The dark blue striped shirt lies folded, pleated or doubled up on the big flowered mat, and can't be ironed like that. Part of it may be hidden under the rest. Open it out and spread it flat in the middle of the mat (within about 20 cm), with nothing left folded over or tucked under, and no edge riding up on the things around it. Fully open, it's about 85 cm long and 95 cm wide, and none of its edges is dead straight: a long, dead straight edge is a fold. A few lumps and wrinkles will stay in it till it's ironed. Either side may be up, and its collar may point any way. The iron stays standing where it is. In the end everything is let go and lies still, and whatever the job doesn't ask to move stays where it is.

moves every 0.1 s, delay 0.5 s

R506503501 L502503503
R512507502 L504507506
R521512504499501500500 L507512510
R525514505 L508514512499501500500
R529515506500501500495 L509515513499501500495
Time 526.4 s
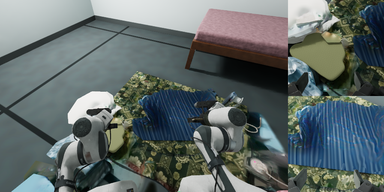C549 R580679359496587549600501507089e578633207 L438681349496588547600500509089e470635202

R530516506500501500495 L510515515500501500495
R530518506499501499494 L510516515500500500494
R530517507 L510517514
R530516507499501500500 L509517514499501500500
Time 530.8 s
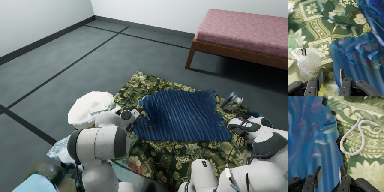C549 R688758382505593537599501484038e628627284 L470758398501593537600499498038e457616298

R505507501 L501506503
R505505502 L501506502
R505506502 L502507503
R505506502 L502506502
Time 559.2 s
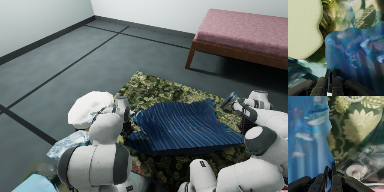C549 R685731360505594466600494499010e621623291 L462739356502594465599502511009e460609279

R500502510e508508502 L502502510500499500492
R501503511501501501491e509509502 L502501511
R501503510 L502501510
R500501510 L502502511
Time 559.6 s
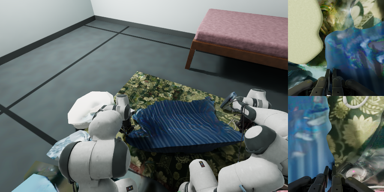C549 R685732364505594466600495500010e623625293 L462739360502594466599502511009e458610283

R499501511 L501502511500500500492
R500503511 L501502511
R500504510 L502502511
R500504511501500500491 L502503511501500500492
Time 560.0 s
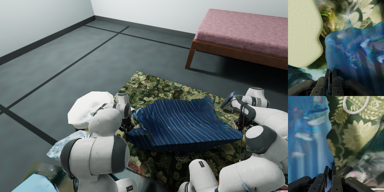C549 R686733368504594467600495499010e625628295 L462740365502594466599502511009e457611287

R500503511 L502503512
R500504511 L502503512
R501505512 L502503512501499500492
R501506512501501500491 L502504512
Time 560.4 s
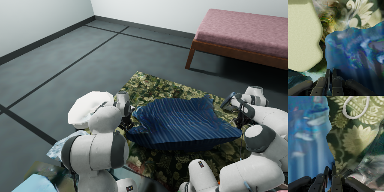C549 R685733373504594467600495499010e626630297 L462740369502594467599502511009e456612290

R501505512 L502504512
R501505511 L502504513501500500492
R501506513501501500491 L502505513
R500507513501501500491 L501505513502499500492
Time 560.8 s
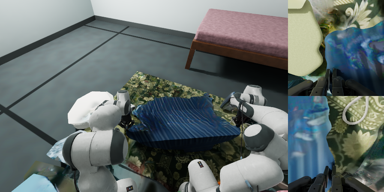C549 R685734377505595468600495500010e627632299 L462741373502595468599502511009e455613293

R501506512502501500491 L502505513
R501507513 L502506514502500500492
R501507512502501500491 L502506513
R501506508e506509502 L501504508
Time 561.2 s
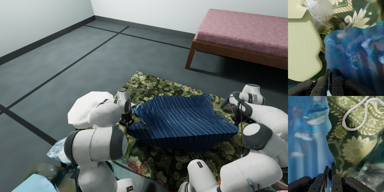C549 R685736382505595470600495499010e628635301 L462742378502595470599502511009e454615297

R501505506e506508501 L501503506501499500492
R500504506501500501491 L501502507
R500505508 L501503508
R500504506 L501504507501500500492
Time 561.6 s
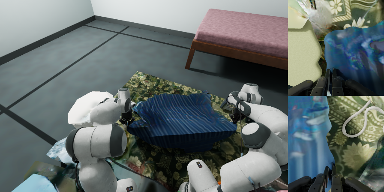C549 R685738387505596473600495499010e630638303 L462744383501596473599502511009e453616300

R500504506501500500491 L502504507
R500505506 L502504506502499500492
R500504505 L502503505
R500503503 L501503503
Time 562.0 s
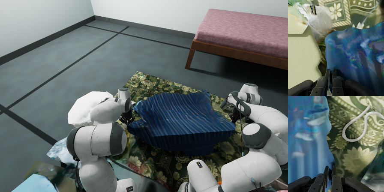C549 R685740389504597475600496499010e631640304 L462745386501597474599502511009e453617301

L501501501
hold
hold
hold
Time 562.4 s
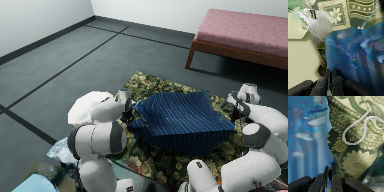C549 R685741391504597476600496499010e632641305 L462747388501597476599502511009e453618302

hold
hold
hold
hold
R500502502 L501501502
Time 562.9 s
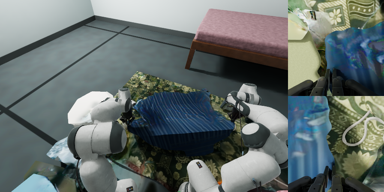C549 R685741392504597476600496499010e632642305 L462747388501597476599502511009e453618303

R500503504501500500491 L501502504
R500505507502500500491 L501504508502500500492
R500506509503500500491 L501505509
R500508511503500500491 L501507511503500500492
R500510513504500500491 L501508513503500500492
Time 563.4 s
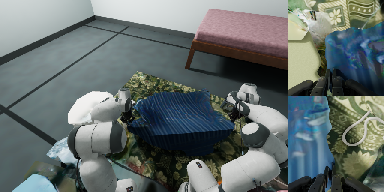C549 R686741392504597475600496499010e632642305 L462747388501597476599502512009e453618303

R500511514504500500491 L501509514504501500492
R500510512504500500491 L501509513504501500492
R501510511504500500491 L501509511505500500492
R501510511504500500491 L501509510505500500492
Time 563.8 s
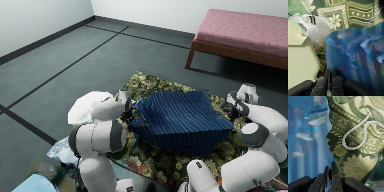C549 R686743395503598479600496499010e633644306 L463749392501598478599501512009e452620305

R500511508504500500491 L501509508504500501492
R501511506504500500491 L501509506504500501492
R500509504505500500491 L501508505504500500492
R500509503504500500491 L500507504504500500492
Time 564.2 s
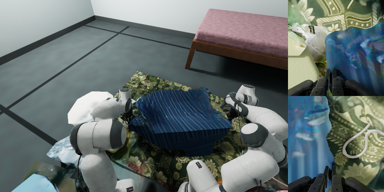C549 R686748400503599484600497498010e634646307 L463752397501599484599501512009e452621308

R499508502504500500491 L500506503503500500492
R500507503503500500491 L500507502503500500492
R500506501503500500491 L500507501503500500492
R500506501503500500491 L500506500503500501492
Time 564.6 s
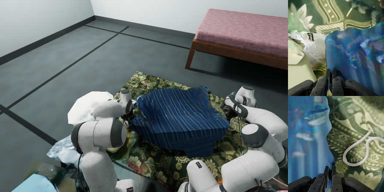C549 R686752403503599489600497498010e635648307 L463756400500599490599501512009e452622309

R500506500504500500491 L500505500503500501492
R500506500503500500491 L500504500503500500492
R499506499503500500491 L499504499503500500492
R499505500 L498504499503500500492
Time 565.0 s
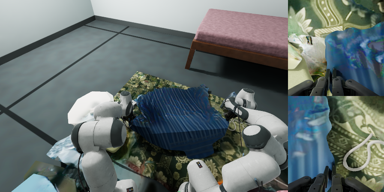C549 R686755403502600493600498498010e636648305 L463758401500600494599500512009e452622309

R499504499503500500491 L499504499
R500504499503500500491 L499504498503500500492
R500505499503499500491 L499503499
R500505499503499499491 L499504498503500501492
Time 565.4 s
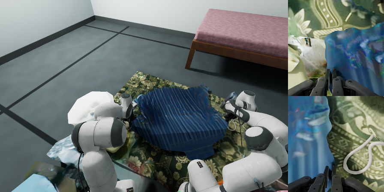C549 R686758403502600497600498497010e638649303 L463760401500600497599500512009e452622309

R499504499 L499503498
R500504498503500500491 L499503498503500501492
R500503498e505502491 L499503497
R500503498503500500491 L499503497503500500492
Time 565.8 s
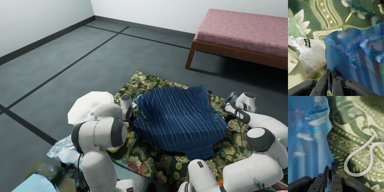C549 R686760403501600500600499497010e638649301 L463762401500600501599500512009e452622309

R500504498 L499503497
R499504498503500500491 L498502497503500500492
R499503498 L498502497
R499503498503500500491 L499502497502500500492
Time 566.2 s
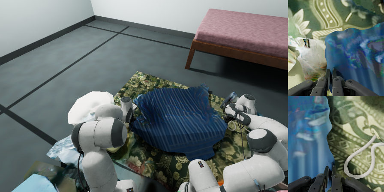C549 R686762402501600504600499498010e639649299 L463764400499600503599501512009e452622309

R500503497 L499503497502500501492
R499503498503500500491 L499503497
R499504497 L499504496502500500492
R499504498502500500491 L499503496502500500492
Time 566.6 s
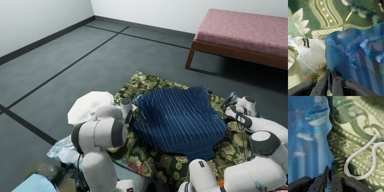C549 R686764401501600506600499498010e641650297 L463765400499600506599500512009e452622309

R499504497502500500491 L499503496503500500492
R499504498 L500503496
R499504497503500500491 L500503496502500500492
R499504498 L500503496
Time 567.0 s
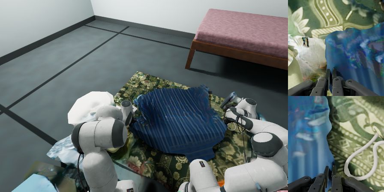C549 R686765400501600509600499498010e642650295 L464767399499600508599500512009e453622309

R499504498 L500503496502500500492
R499504498502500500491 L500503496
R499504498 L500503496502500500492
R498504497503500500491 L500503496
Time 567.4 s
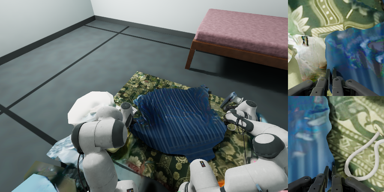C549 R687767399501599511600499498010e642650294 L463768398499599511599500512009e453622309

R498504497 L500503496502500500492
R498503497 L500503496
R498503497502501500491 L500503496502500500492
R499503498 L500503496
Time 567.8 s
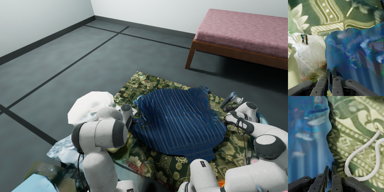C549 R687769398501599513600499498010e643650292 L463769396499599513599500512009e453622309

R498503497 L500503496502500500492
R499503497501500500491 L500503495
R499502498 L500502496
R498503497502500501491 L500502496501500500492
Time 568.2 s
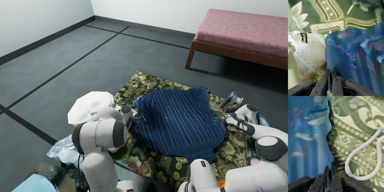C549 R687770397501599515600499498010e643650290 L463771395499599515599500512009e453622309

R498503497 L500502497
R499502497502500500491 L500502495502500500492
R499501498 L500502496
R498501498 L500502496
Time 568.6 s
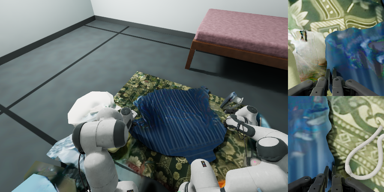C549 R687772396501599516600499498010e644651289 L464772394499599516599500512009e454622309

R498502497501500500491 L500501496501500500492
R498502497502501500491 L500501496
R499502496 L500502496502500500492
R499501497 L499501496
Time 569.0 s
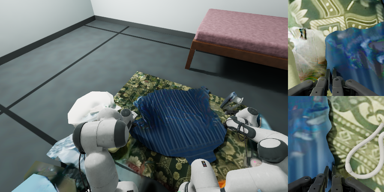C549 R687773395501598518600500498010e644651288 L464773393498598518599499511009e454622309

R499500499501500500491 L500501496
R499500499 L499501497
L499500498
hold
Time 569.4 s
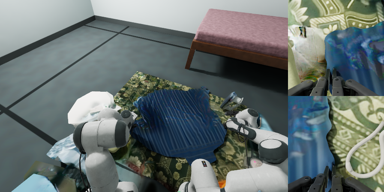C549 R687774393501598520600500498010e645651287 L464774392498598520599499511009e455622309

hold
hold
hold
hold
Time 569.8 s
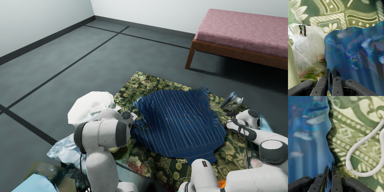C549 R687774393501598520600500498010e645651286 L464774391498598520599500511009e455622309

hold
hold
hold
R499500500500500500519 L500499500501500500520
R499499500500500500519 L500499500501500500520
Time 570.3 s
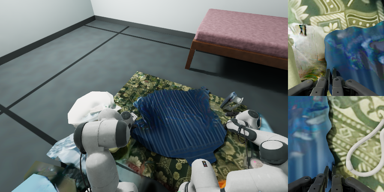C549 R687774393501598520600500498010e645651286 L464774391498598520599499511009e455622309

R500499500500500500519 L501499500500500500520
R499499499500499500510 L502498501500500500510
R499492499 L502491501
R499485499 L500484500
R498473498 L500473497
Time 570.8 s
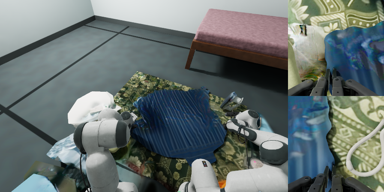C549 R687774393501598521600500497019e645651286 L463774390498598521599500511019e455622309

R496467498 L500467496
R494460495500500501534 L500460493499500500534
R492457493500500501534 L500457491499500500534
R489457490500499501532 L500457486500500500531
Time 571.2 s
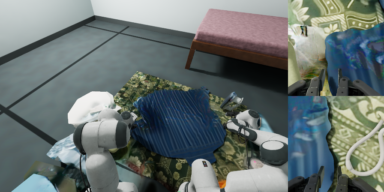C549 R687771393501598521600499497029e644649284 L464771391498598521599500512029e455620305

R488458489500499501522 L499458484500500500521
R485461487500499501513 L499461480500500499512
R484462484 L499461479
R488478490 L500478486
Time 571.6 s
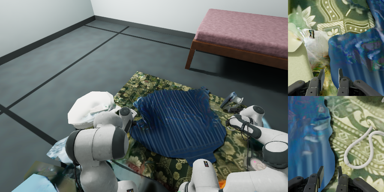C549 R686755392501598521600499497041e639640280 L463755389497598521599500512041e457613292

R495493496e498498493 L501494495
R499504502e506506498 L501505502
R501502501 L501503503
R501498501
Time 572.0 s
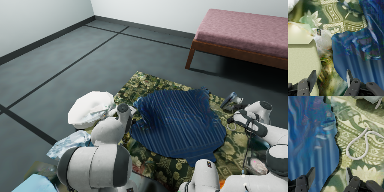C549 R681738387501598521600500497063e633631274 L463738382498598521599500512063e461608275

hold
hold
hold
hold
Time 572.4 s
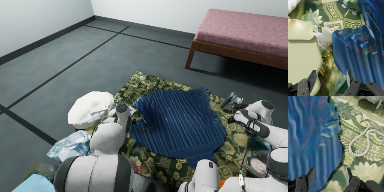C549 R680737385500598522600500497063e631629271 L463736381498598521599499512063e462607270

hold
hold
hold
hold
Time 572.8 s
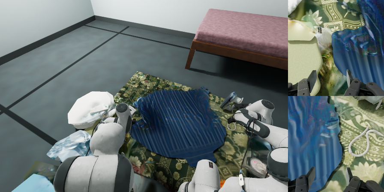C549 R680736386500598521600500498063e631629271 L463736381498598521599499512063e462607269

hold
hold
hold
hold
